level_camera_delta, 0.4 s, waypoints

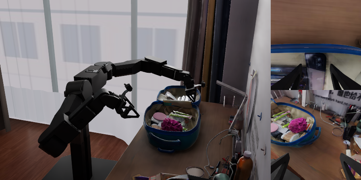R -5 558 1233, 82 54 20, 25 -1 -97, 99. L 405 731 1813, 32 94 -12, -25 -4 -97, 53. Base. Camera 827, 0 34 94, 100 0 0

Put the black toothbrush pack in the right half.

R500500500500500500499 L503507499500500500501 B500500500
